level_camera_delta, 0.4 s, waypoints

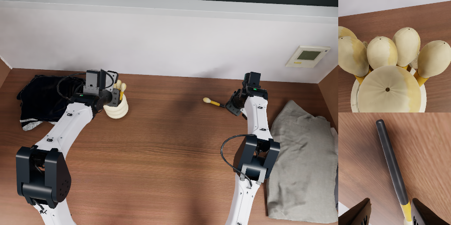R 300 857 504, -11 91 39, -58 26 -77, 39. L -216 757 492, 10 76 64, 98 3 -19, 13. Camera 903, 2 88 47, 100 -2 0

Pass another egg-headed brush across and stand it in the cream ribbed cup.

R500524502497501499501 L502505492501502499496
